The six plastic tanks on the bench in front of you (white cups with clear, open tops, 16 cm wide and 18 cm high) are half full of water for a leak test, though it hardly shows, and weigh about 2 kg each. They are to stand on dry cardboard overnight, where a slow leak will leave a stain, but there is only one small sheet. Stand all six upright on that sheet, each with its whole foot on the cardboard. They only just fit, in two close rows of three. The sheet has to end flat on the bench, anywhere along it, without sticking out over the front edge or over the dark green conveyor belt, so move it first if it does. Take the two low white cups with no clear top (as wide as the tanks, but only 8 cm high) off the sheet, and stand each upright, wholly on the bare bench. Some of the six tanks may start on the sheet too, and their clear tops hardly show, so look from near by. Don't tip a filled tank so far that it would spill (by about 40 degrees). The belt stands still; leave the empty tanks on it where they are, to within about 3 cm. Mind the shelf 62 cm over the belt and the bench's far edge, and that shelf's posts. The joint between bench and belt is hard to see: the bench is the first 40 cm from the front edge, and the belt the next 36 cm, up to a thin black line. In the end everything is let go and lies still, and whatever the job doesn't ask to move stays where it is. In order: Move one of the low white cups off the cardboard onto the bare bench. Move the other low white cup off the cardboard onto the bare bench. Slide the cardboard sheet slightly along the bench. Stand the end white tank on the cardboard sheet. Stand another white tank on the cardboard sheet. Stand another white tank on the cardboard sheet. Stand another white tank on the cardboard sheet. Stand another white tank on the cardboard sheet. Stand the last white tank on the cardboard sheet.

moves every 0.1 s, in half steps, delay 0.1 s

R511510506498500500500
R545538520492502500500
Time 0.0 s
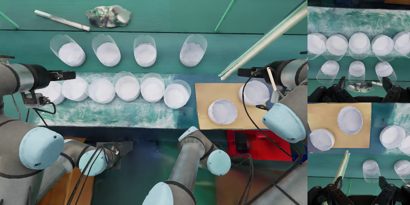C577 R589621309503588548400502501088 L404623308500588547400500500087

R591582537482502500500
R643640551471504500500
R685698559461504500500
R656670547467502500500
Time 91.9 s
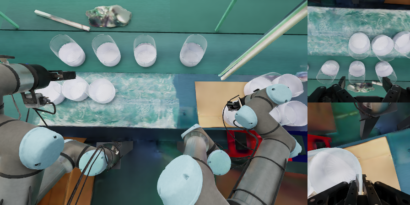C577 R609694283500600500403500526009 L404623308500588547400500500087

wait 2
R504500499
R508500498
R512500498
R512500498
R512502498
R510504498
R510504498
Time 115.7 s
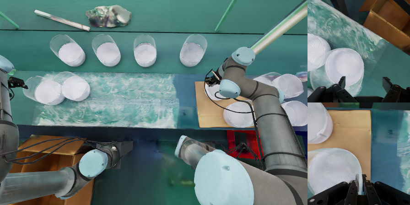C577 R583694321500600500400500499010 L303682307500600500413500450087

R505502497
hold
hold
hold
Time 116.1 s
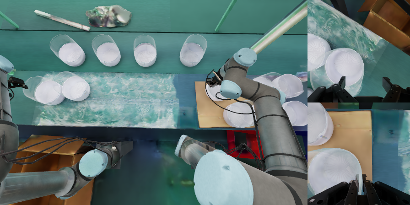C577 R584694320500600500400500501010 L303682307500600500413500450087

hold
R510502500
R522502500
R535502499
R543500500
R547500501
R545498501
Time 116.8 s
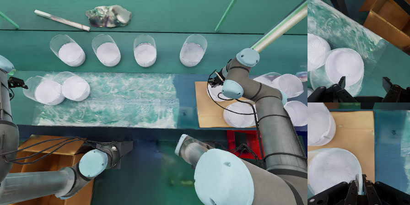C577 R588694320500600500400500501010 L303682307500600500413500450087

R547498503
R547498503
R549500502
R549500502
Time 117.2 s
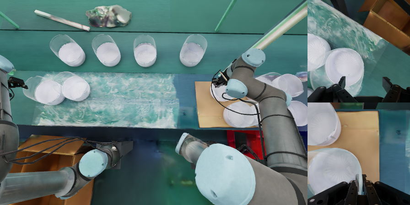C577 R594694320500600500400500501010 L303682307500600500413500450087

R551500502
R547498501
R545498501
R541498502
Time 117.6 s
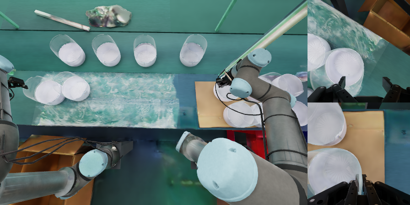C577 R600695320500600500400500501010 L303682307500600500413500450087

R539498502
R537498503
R533498502
R531498502
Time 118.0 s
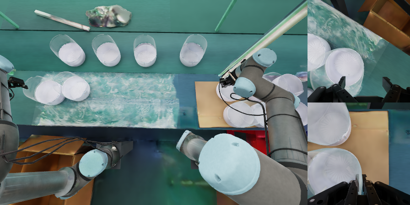C577 R604695320500600500400500501010 L303682307500600500413500450087

R527498503
R525500503
R523500502
R521500502
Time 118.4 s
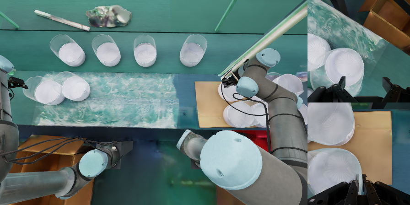C577 R607695320500600500400500501010 L303682307500600500413500450087

R519498502
R515498503
R513500504
R511502502
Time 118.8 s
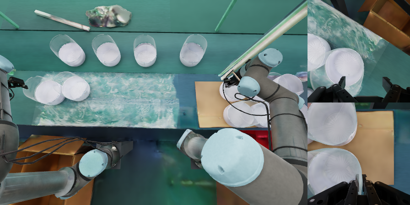C577 R609695320500600500400500501010 L303682307500600500413500450087

R511504502
R511504502
R509504502
R508506500
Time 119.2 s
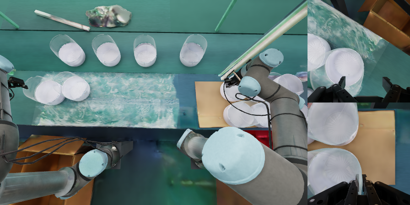C577 R610695320500600500400500501010 L303682307500600500413500450087

R506506501
R506506501
R504506501
R504506501
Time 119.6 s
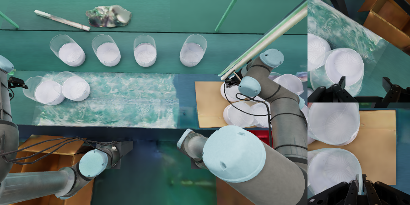C577 R611696320500600500400500501010 L303682307500600500413500450087

R502508502
R502508500
R500508500
R500508500
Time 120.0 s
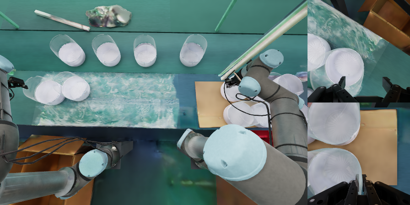C577 R611697320500600500400500501010 L303682307500600500413500450087

R500508500
R500506500
hold
hold
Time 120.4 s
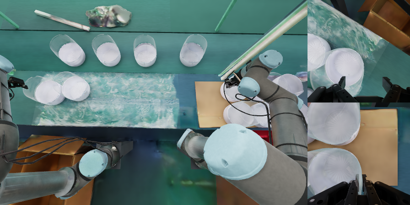C577 R612697320500600500400500501010 L303682307500600500413500450087

hold
hold
R500500500500500500534
R500498500500500500534
R500498500500500500534
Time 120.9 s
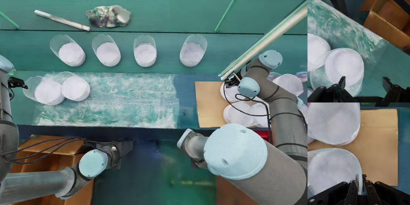C577 R612698320500600500400500500010 L303682307500600500413500450087

R500498500500500500534
R498498498498500500525
R498496498498500500510
R498482500
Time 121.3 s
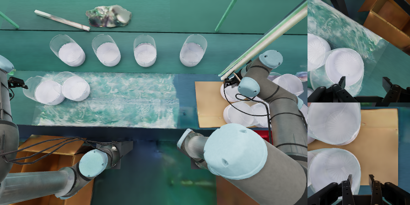C577 R612697320500600500400500500044 L303682307500600500413500450087

R498472500
R500462500
R500456500
R500458500
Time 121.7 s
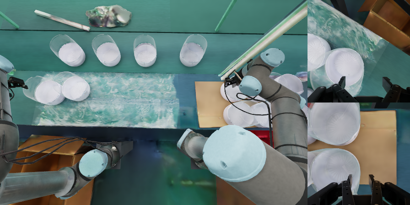C577 R612694320500600500400500500044 L303682307500600500413500450087

R500456500
R500456500
R500454500
R500452500
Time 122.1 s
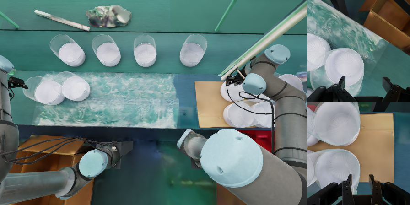C577 R611689320500600500400500500044 L303682307500600500413500450087

R500456500
R500456500
R502456500
R502454500
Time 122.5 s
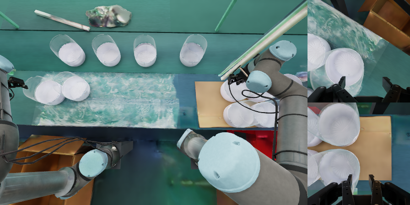C577 R611683320500600500400500500044 L303682307500600500413500450087

R502452500
R502456500
R500468500
R500480500
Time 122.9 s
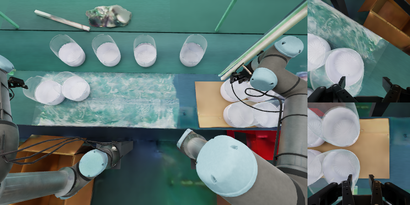C577 R611678320500600500400500500044 L303682307500600500413500450087

R500488500
R502494500
hold
hold
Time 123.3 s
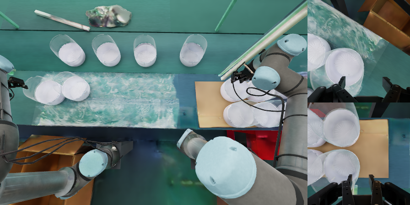C577 R611676320500600500400500500044 L303682307500600500413500450087

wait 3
R462502512500482500500
R372500533500444500500
R285500547500406500500
R302500539500416500500
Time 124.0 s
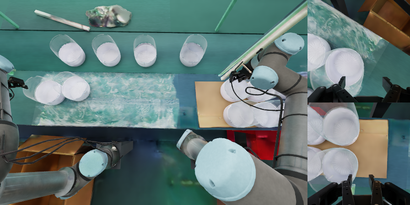C577 R604676323500600500401500488044 L303682307500600500413500450087

R306500528500418502500
R368502514500444502500
R414502507500464502500
R451502501500480500500
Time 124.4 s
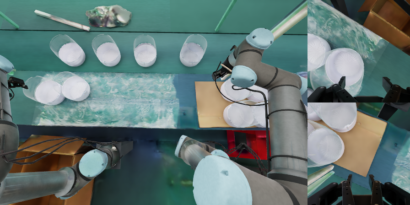C577 R583676326500600500409500458044 L303682307500600500413500450087

R474502501500490500500
R486502501
R494502499
R496502499
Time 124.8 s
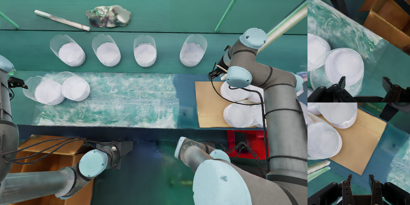C577 R580676326500600500411500454044 L303682307500600500413500450087

hold
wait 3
R497496507500498500500
R483490526500490500500
R459480553500476500500
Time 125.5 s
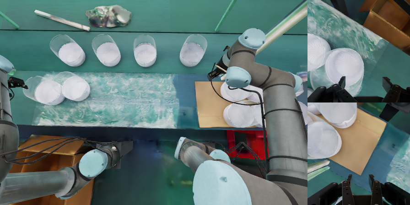C577 R579676327500600500412500453044 L303682307500600500413500450087

R425468586502458500500
R383460619502440500500
R335452647504422499500
R282450667504408499500
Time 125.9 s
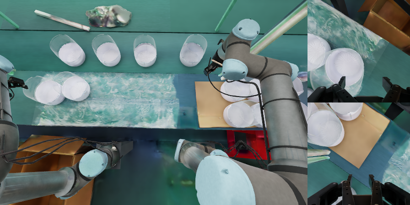C577 R569672338500600501422501437044 L303682307500600500413500450087

R316462632502426500500
R271466633504416499500
R221472627504406499500
R266480597504424499500
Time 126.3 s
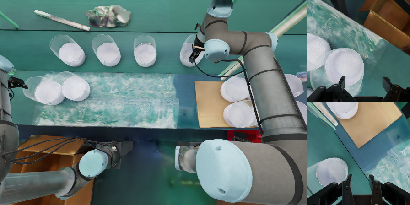C577 R544667355500600503448502414044 L303682307500600500413500450087

R208484590504410499500
R277492560502434500500
R212498549504418499500
R278502530502436500500
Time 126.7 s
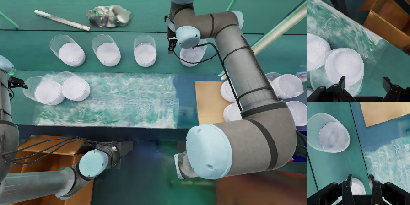C577 R513665366499600504480504402044 L303682307500600500413500450087

R205508514504420499500
R270508503502438500500
R198518476504420499500
R265516475502438500500
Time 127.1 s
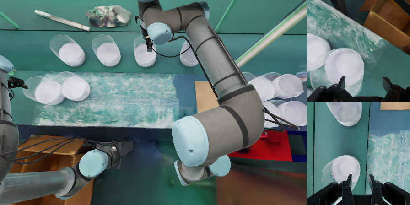C577 R482665368498600505510505401044 L303682307500600500413500450087

R199526441504422499500
R269522448502440500500
R213534408504426499500
R281528423502444500500
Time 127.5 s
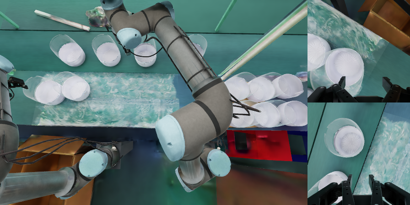C577 R450668362497600506538507408044 L303682307500600500413500450087

R232538384504430499500
R298532405502446500500
R259542366504434499500
R320532393502450500500
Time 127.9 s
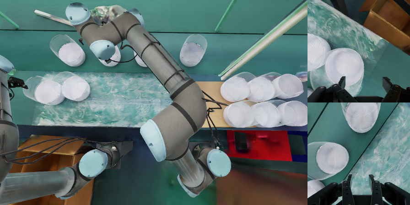C577 R421672350495600506560508421044 L303682307500600500413500450087

R292542358502442500500
R286546334502438502500
R330538362502450502500
R336540353502450502500
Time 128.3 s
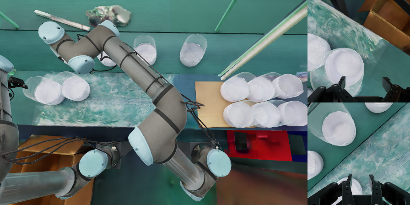C577 R399675336494600506575509435044 L303682307500600500413500450087

R361538366502456500500
R390532389502466500500
R423524419502476500500
R454516452500486500500
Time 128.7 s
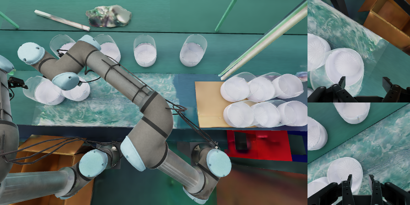C577 R382679320492600506586510450044 L303682307500600500413500450087

R477510474500492500500
R489506488
R495504493
R497504496
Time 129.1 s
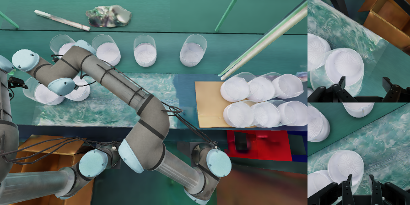C577 R378681315492599506588510454044 L303682307500600500413500450087

R498504498
hold
hold
hold
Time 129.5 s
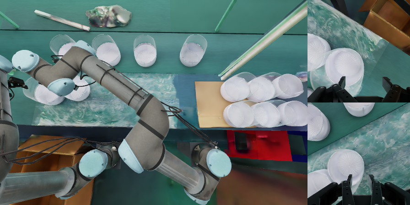C577 R378681315492600506588510454044 L303682307500600500413500450087

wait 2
R500502500
R500506502
R500510502500500498500
R500514502
R502518502
R502516502497500496500
R500516502
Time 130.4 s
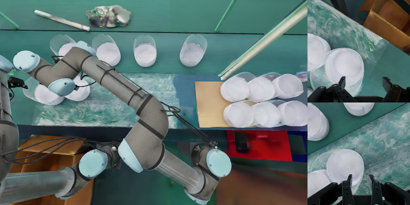C577 R377683315493600505589509454044 L303682307500600500413500450087

R500518500
R500524502497500496500
R500532502497500495500
R502540502497500495500
